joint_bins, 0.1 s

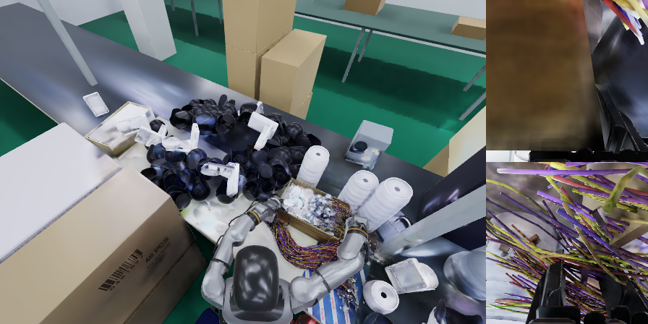R joints -90 -78 113 50 -67 -51 -10, 314 -419 89, 40 -24 -88, 36 93 -9, 23. L joints -95 0 -86 64 74 -32 -16, 428 -114 85, 65 -39 -66, 51 86 -1, 17. Camera -89 29 1025, 62 4 -78, 5 -100 -1

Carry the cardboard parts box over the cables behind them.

114 116 127 112 128 119 140 76 124 141 135 103 121 125 111 51
